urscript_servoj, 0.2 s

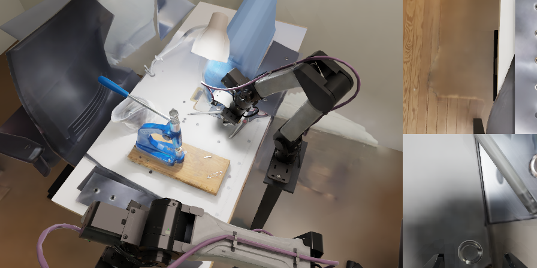R joints -22 77 27 -18 -5 -12, 241 -311 33, 37 -5 -93, -15 -99 0, 32. L joints 13 73 91 -79 5 10, 270 278 323, 49 2 -87, 3 -100 0, 90. Camera 53 369 977, 22 -51 -83, -92 -39 0
servoj([-0.3793, 1.3496, 0.4734, -0.3157, -0.0903, -0.2151]) # right
rq_move(163) # right
servoj([0.2283, 1.2740, 1.5855, -1.3817, 0.0934, 0.1770]) # left
rq_move(0) # left

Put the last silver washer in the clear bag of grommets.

servoj([-0.3150, 1.3069, 0.3918, -0.1406, 0.0540, 0.1021]) # right
rq_move(161) # right
